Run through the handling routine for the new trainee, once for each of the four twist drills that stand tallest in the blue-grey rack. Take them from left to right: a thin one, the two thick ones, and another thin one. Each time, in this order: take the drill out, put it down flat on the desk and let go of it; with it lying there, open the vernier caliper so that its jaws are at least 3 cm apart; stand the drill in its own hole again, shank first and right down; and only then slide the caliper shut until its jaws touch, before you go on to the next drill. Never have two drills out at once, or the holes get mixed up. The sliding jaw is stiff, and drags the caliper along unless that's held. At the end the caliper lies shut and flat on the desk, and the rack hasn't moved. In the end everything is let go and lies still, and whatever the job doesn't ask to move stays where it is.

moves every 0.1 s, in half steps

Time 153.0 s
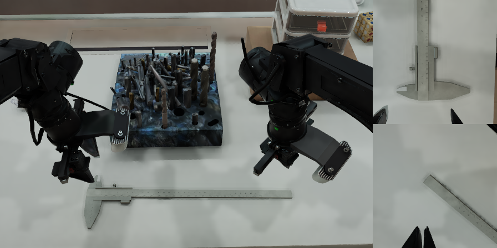C549 R545658362515599505433514427005 L458660361527596498501498400056

R513496491494498494500 L504496498
R510496493496500494500 L504496500
R510498493496500494500 L504496500
R510498493496500494500 L502498500
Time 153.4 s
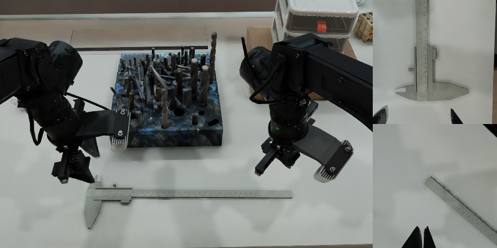C549 R545658362516599504434514426005 L458660361528596498501498400056

R508498495
R504500498
hold
hold
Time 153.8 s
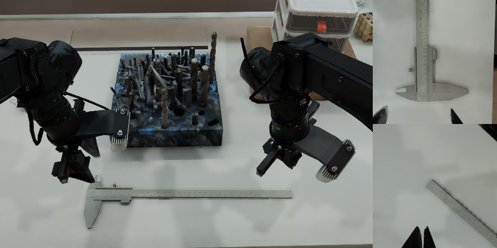C549 R546658362517598503434514426005 L458659361528596498501498400056

hold
hold
hold
hold
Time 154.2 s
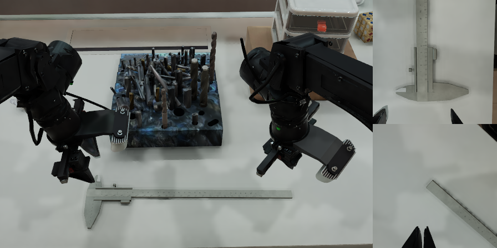C549 R546658361518598503434514426005 L458659361528596498501498400056

hold
hold
hold
hold
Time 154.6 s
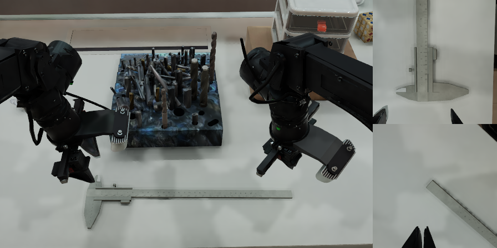C549 R546658361518598503434514426005 L458659361528596498501498400056

hold
hold
hold
hold
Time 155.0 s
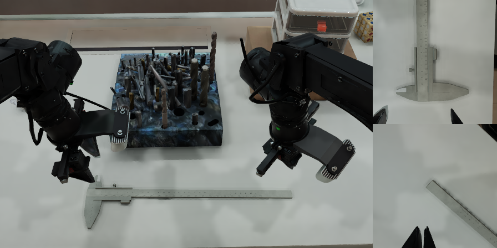C549 R546658361518598503434514426005 L458659361528596498501498400056

done
